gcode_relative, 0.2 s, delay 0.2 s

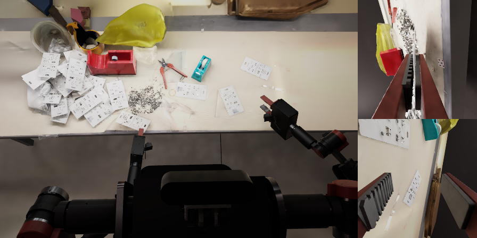R 417 -313 105, 78 45 -43, 40 18 90, 48. L 319 196 47, 91 -6 -40, -39 17 -91, 2. Camera 17 50 1187, 30 -1 -95, -2 -100 0

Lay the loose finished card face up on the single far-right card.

T1 G91 G1 X-0.4 Y-1.6 Z-0.3 A-0.8 B-0.1 C0.4 S48.0
T2 G91 G1 X-0.1 Y-0.2 Z0.7 A0.0 B0.0 C0.0 S0.0
